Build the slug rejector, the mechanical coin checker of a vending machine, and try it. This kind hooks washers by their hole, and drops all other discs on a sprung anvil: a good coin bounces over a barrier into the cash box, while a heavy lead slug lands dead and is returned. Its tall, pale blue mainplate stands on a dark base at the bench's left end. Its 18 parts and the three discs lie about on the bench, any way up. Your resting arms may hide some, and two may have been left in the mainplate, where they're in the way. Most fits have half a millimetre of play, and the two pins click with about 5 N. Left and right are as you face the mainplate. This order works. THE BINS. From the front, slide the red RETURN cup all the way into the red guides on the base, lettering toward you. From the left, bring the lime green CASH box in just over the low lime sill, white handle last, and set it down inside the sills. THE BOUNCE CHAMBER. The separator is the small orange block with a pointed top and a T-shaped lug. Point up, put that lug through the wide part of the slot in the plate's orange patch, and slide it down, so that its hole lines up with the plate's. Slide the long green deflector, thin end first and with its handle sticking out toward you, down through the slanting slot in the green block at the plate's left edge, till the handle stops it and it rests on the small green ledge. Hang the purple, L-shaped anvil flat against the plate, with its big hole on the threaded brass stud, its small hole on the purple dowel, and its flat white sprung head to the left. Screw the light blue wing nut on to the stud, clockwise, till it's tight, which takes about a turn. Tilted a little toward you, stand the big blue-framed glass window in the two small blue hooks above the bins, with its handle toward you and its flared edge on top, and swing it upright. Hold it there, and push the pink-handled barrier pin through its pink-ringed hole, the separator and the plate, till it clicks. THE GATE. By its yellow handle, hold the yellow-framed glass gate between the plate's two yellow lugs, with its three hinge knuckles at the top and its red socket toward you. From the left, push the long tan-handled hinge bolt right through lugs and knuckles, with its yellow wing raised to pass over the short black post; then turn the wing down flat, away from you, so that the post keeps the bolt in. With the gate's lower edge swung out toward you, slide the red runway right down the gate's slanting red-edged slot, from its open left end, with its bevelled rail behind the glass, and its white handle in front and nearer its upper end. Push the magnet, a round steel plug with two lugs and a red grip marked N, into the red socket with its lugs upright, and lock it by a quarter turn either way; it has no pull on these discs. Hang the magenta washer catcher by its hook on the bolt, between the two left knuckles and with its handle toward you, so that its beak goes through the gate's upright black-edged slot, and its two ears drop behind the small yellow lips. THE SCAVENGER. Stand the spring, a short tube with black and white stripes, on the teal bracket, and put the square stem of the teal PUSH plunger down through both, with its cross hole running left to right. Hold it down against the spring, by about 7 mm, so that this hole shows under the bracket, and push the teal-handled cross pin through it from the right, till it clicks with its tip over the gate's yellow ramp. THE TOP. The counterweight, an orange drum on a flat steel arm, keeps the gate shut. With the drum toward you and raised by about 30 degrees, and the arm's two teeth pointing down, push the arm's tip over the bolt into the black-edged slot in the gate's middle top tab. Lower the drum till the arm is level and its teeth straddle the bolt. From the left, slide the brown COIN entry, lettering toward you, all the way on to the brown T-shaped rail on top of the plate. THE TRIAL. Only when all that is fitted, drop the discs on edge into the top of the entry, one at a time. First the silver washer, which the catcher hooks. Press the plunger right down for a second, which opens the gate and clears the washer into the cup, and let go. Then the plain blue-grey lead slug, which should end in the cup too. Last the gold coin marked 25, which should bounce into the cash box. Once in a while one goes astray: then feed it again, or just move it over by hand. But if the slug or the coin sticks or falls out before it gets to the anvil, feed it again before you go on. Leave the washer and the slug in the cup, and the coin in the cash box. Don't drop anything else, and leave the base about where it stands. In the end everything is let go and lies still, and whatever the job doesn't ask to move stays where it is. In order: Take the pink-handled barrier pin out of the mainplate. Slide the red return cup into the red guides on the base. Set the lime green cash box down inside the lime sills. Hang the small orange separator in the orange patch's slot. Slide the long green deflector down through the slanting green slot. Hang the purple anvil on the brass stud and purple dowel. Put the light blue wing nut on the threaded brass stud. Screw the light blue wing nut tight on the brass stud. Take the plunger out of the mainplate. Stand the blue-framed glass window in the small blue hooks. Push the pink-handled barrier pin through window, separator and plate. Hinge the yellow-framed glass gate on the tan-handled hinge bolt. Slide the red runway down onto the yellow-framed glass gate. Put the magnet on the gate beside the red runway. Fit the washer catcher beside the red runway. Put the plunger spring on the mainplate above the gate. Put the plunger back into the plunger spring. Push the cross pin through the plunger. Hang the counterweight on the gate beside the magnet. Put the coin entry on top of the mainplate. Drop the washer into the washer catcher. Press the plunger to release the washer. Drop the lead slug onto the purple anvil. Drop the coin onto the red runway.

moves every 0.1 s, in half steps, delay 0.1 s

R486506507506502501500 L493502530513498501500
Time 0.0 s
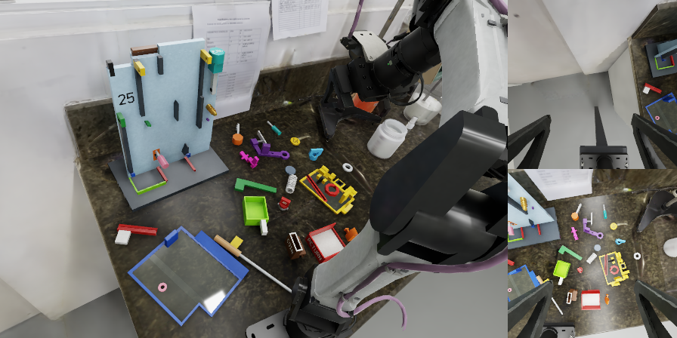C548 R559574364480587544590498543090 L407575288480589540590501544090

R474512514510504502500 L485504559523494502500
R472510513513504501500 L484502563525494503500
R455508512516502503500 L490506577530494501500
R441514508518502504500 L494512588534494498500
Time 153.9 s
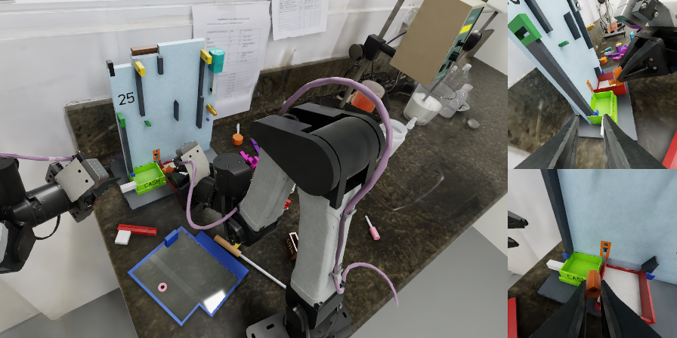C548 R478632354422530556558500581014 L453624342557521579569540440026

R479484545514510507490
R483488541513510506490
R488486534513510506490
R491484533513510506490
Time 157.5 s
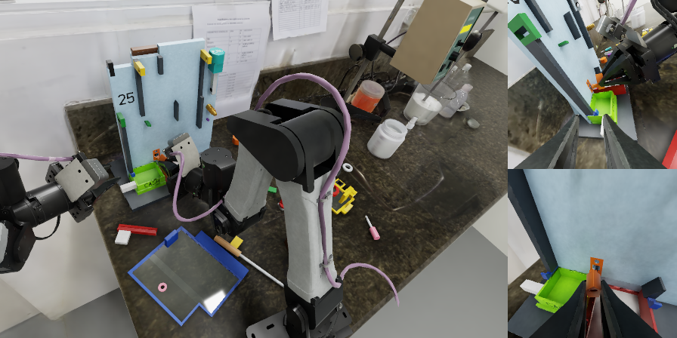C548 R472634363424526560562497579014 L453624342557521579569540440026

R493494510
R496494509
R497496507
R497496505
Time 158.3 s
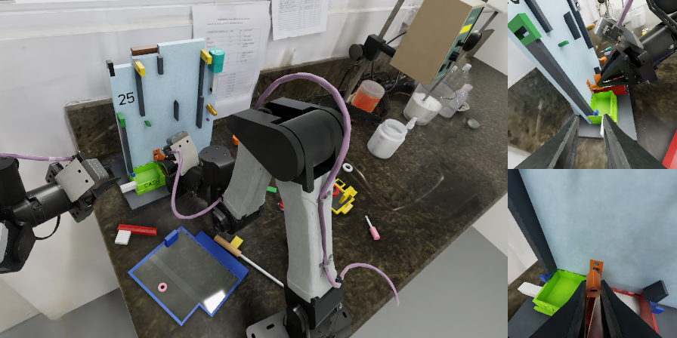C548 R471633364424525560561497579014 L453624342557521579569540440026

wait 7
R502500501
R503500504
R505500504
hold
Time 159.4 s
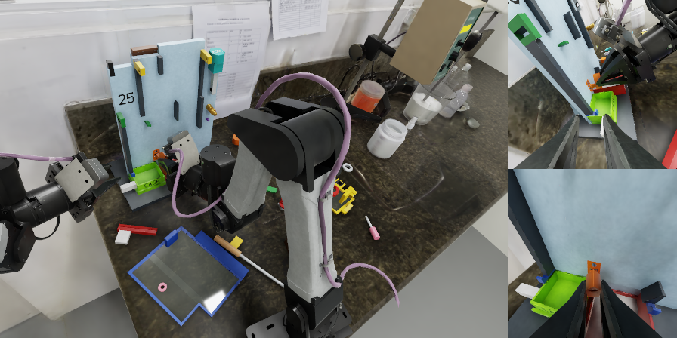C548 R472633364424525560562497579014 L453624342557521579569540440026

hold
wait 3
R503502504
R501502503
R501504503
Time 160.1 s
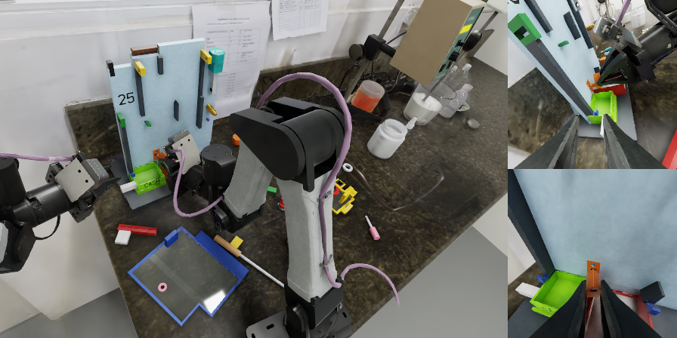C548 R472633364424525560561498579014 L453624342557521579569540440026

hold
hold
hold
hold
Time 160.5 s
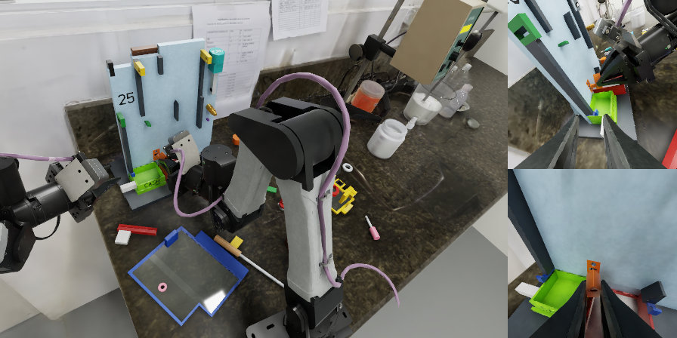C548 R472634364424525560561498579014 L453624342557521579569540440026

R501502503
R502504505
R502502505
R502504505
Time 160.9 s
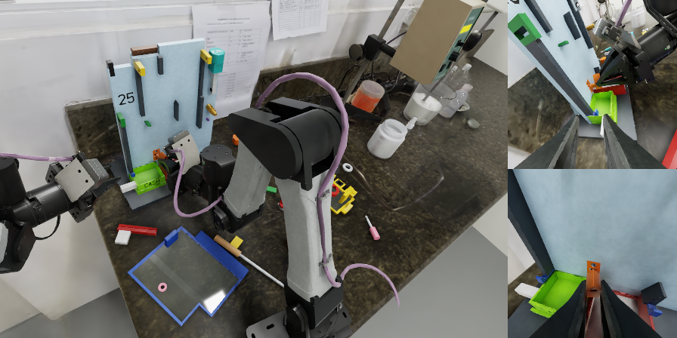C548 R472634365423524559561498579014 L453624342557521579569540440026

R502504505
R502504505
R500502504495510496490
R501500503490518493490
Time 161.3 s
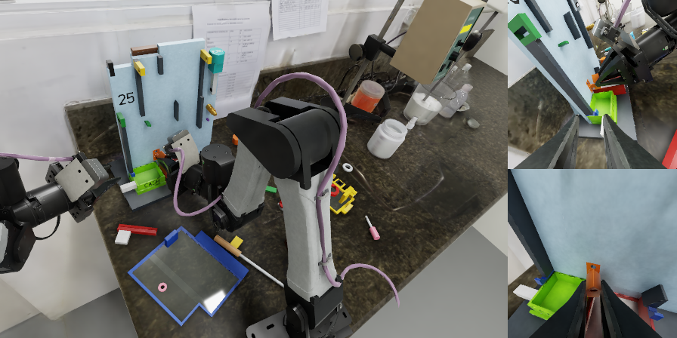C548 R471633365423524559561498579014 L453624342557521579569540440026

R499500502487526490490
R503500504482532487490
R503500504480532486490
R504500502480532486490
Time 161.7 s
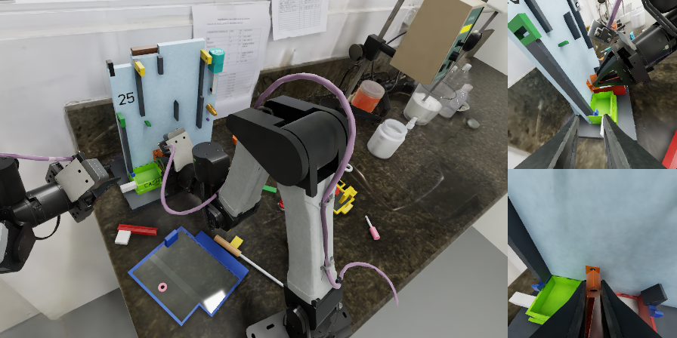C548 R470633366431531566569498572014 L453624342557521579569540440026

R504500500480532486490
R505498498480532486490
R503500504485524491490
R499500506490516493490
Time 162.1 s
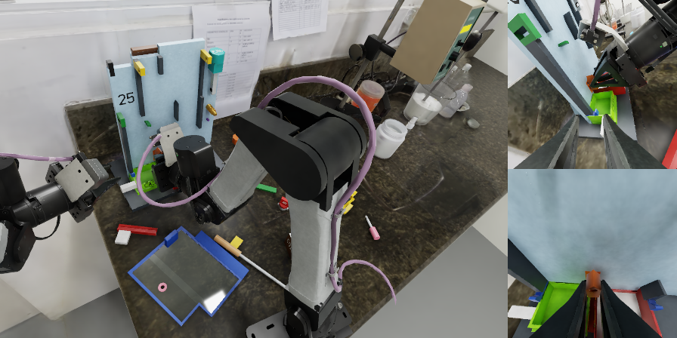C548 R469633366442540571577499563014 L453624342557521579569540440026

R499500506493510497490
R501498503495508497490
R501500503496506498490
R500500500500500500490
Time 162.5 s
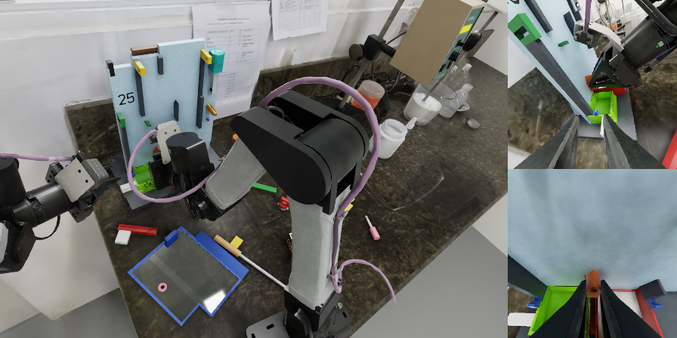C548 R469633367445541572579500561014 L453624342557521579569540440026

hold
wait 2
R501502498498500499514
R501504498
R501504498496502498500
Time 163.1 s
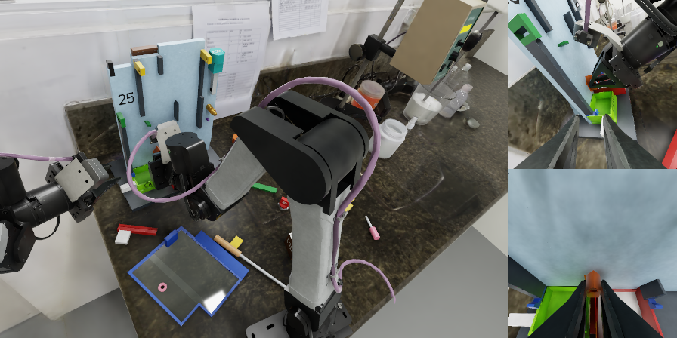C548 R469633367445541572579499561026 L453624342557521579569540440026

R502502496495502497490
R499500497496502498490
R496494498500502500494
R495490497
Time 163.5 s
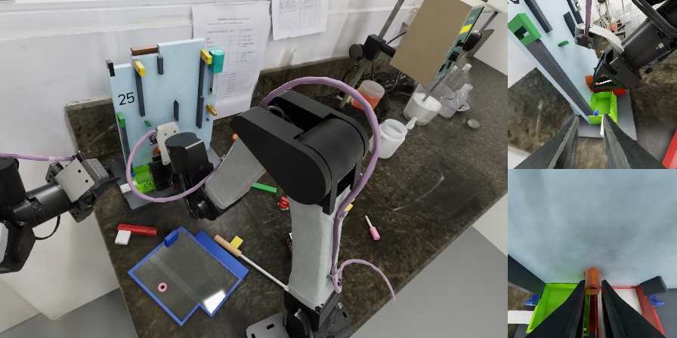C548 R469634366446543572580499561017 L453624342557521579569540440026

R495490497
R496490500
R495490497
R493490497
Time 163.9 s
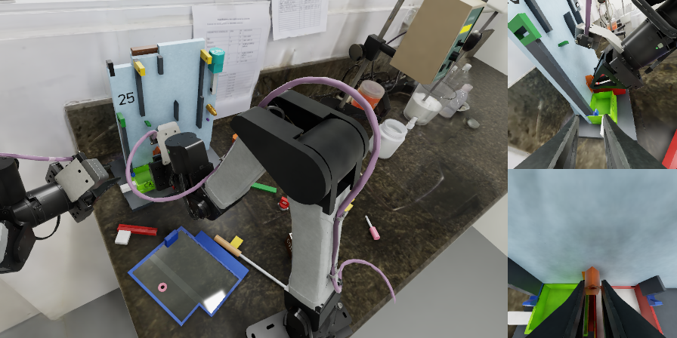C548 R470634367446543572580499560017 L453624342557521579569540440026

R493490497
R493490497
R495490497
R496492498
